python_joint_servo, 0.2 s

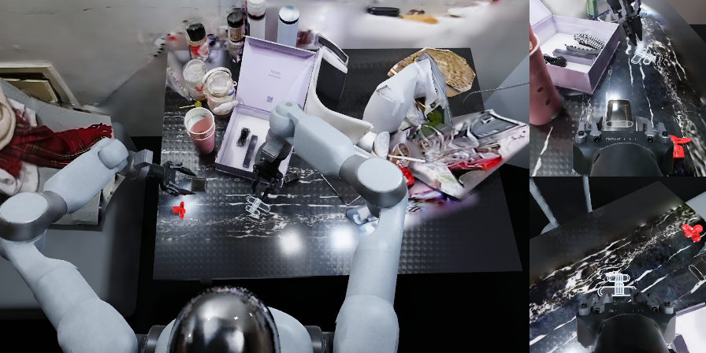R joints 12 75 -79 53 25 30 -77, 463 -40 53, -42 27 -87, 52 86 1, 30. L joints -4 -43 83 -61 -52 -15 52, 512 169 17, 0 -71 -70, -100 0 -1, 60. Camera 3 -36 1371, 37 -2 -93, 0 -100 2
right.servo_j([0.205, 1.317, -1.383, 0.922, 0.439, 0.518, -1.337])
right.gripper.move(0.030)
left.servo_j([-0.068, -0.752, 1.447, -1.058, -0.899, -0.263, 0.908])
left.gripper.move(0.060)

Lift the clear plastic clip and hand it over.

right.servo_j([0.193, 1.320, -1.388, 0.921, 0.428, 0.516, -1.322])
left.servo_j([-0.067, -0.748, 1.448, -1.064, -0.899, -0.259, 0.904])
left.gripper.move(0.062)
